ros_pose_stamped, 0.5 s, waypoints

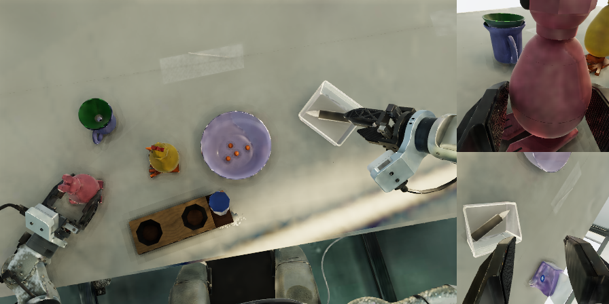R 299 -215 177, 43 53 -73, 45 57 69, 40. L 290 259 44, 77 -62 -14, -63 -78 1, 54. Camera 146 16 822, 21 -3 -98, -16 -99 0
right_pose: {position: {x: 0.2990, y: -0.2150, z: 0.1772}, orientation: {x: 0.308, y: 0.877, z: 0.348, w: 0.123}}
right_gripper: {position: 0.0400}
left_pose: {position: {x: 0.2902, y: 0.2590, z: 0.0445}, orientation: {x: 0.712, y: -0.248, z: 0.618, w: 0.222}}
left_gripper: {position: 0.0537}

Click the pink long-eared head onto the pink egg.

right_pose: {position: {x: 0.2989, y: -0.2147, z: 0.1769}, orientation: {x: 0.310, y: 0.877, z: 0.346, w: 0.123}}
right_gripper: {position: 0.0405}
left_pose: {position: {x: 0.2842, y: 0.2575, z: 0.0359}, orientation: {x: 0.721, y: -0.252, z: 0.605, w: 0.224}}
left_gripper: {position: 0.0730}
